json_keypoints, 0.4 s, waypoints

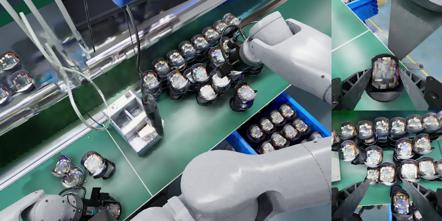R 259 -550 200, 31 -3 -95, -9 -100 0, 70. L 145 56 13, -34 -42 -84, -78 63 0, 58. Camera 45 -114 841, 32 -24 -92, -61 -79 -1
{"right": {"points": [222.1, -546.9, 313.7, 263.6, -505.5, 199.7, 255.0, -595.1, 199.6]}, "left": {"points": [185.9, 106.1, 114.2, 114.4, 80.8, 13.3, 175.2, 31.3, 13.1]}}

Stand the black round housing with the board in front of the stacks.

{"right": {"points": [240.0, -548.0, 288.7, 281.6, -506.8, 174.7, 273.0, -596.3, 174.7]}, "left": {"points": [187.8, 92.0, 144.2, 120.2, 63.6, 43.3, 173.0, 20.5, 43.1]}}
